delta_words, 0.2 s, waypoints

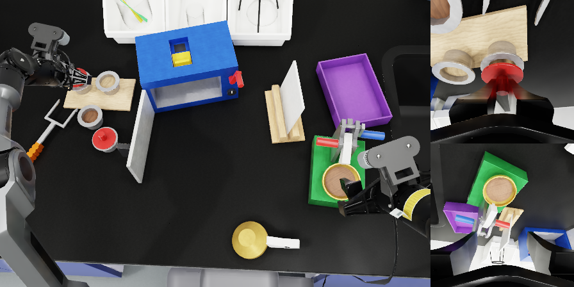R 223 652 223, -19 79 59, -95 0 -32, 70. L -384 771 541, 13 84 53, -96 -2 27, 14. Camera 845, -5 91 41, 100 5 0

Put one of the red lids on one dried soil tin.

R right 0 tipaway 0 open 1 L left 1 down 12 tipright 1 close 14
